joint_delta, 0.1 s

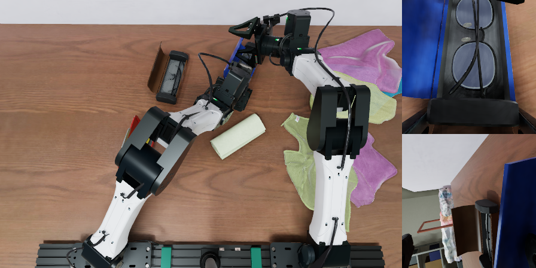R joints 3 148 114 1 -59 62, 608 -81 111, 40 87 -29, -14 -26 -96, 91. L joints -37 137 90 3 -8 -8, 495 -84 21, 66 -30 -68, -42 -91 -1, 64. Camera 60 33 796, 34 -1 -94, 0 -100 1

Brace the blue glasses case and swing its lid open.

R503499496501499501500 L500500500500500500494
